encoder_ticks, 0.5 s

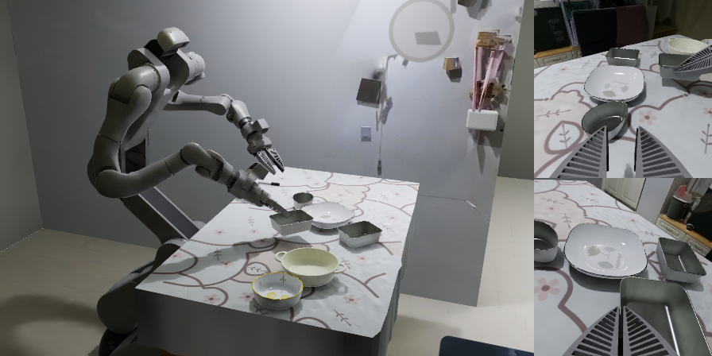R joints -66 -29 -21 -142 -10 -59 25, 452 -25 78, 63 46 -63, 72 -66 22, 1. L joints 115 21 -38 -149 -23 30 -37, 326 248 139, 70 -44 -56, -53 -85 0, 34. Camera 979 -1667 842, -32 88 -34, 94 34 0
1292,1718,1806,430,1938,1378,2333,1,3351,2282,1617,348,1791,2387,1627,34

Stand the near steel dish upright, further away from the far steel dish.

1282,1718,1816,401,1936,1348,2334,0,3354,2283,1617,348,1788,2385,1630,34
